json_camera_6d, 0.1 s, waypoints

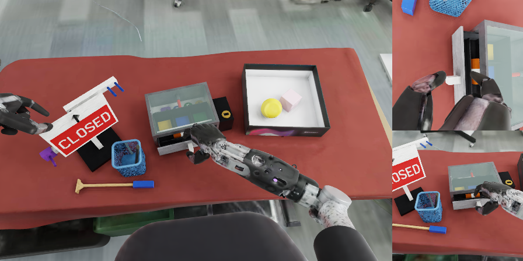R -27 44 767, -45 17 88, -20 -98 9, 41, tips 19 7 142, 22 72 146, 4 36 88, -12 31 84, -31 31 83. L -338 -25 579, 62 13 78, -51 -69 52, 29, tips 14 18 140, 13 71 146, 15 37 84, 30 31 80, 47 27 75. Camera 766, -1 -46 -89
{"right": {"position": [-0.027, 0.044, 0.767], "rotation": [-0.870, 0.132, -0.476, -0.197, -0.976, 0.090], "gripper": 0.041, "thumb": [0.019, 0.007, 0.142], "index": [0.022, 0.072, 0.146], "middle": [0.004, 0.036, 0.088], "ring": [-0.012, 0.031, 0.084], "little": [-0.031, 0.031, 0.083]}, "left": {"position": [-0.338, -0.025, 0.579], "rotation": [-0.601, 0.713, 0.360, -0.507, -0.689, 0.518], "gripper": 0.029, "thumb": [0.014, 0.018, 0.140], "index": [0.013, 0.071, 0.146], "middle": [0.015, 0.037, 0.084], "ring": [0.030, 0.031, 0.080], "little": [0.047, 0.027, 0.075]}}

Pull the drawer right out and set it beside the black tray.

{"right": {"position": [-0.018, 0.041, 0.771], "rotation": [-0.892, 0.127, -0.433, -0.177, -0.981, 0.076], "gripper": 0.048, "thumb": [0.019, 0.008, 0.142], "index": [0.022, 0.071, 0.146], "middle": [0.004, 0.036, 0.088], "ring": [-0.012, 0.031, 0.084], "little": [-0.031, 0.031, 0.083]}, "left": {"position": [-0.338, -0.024, 0.579], "rotation": [-0.597, 0.717, 0.359, -0.505, -0.684, 0.526], "gripper": 0.035, "thumb": [0.014, 0.019, 0.140], "index": [0.013, 0.069, 0.146], "middle": [0.015, 0.037, 0.084], "ring": [0.030, 0.031, 0.080], "little": [0.047, 0.027, 0.075]}}
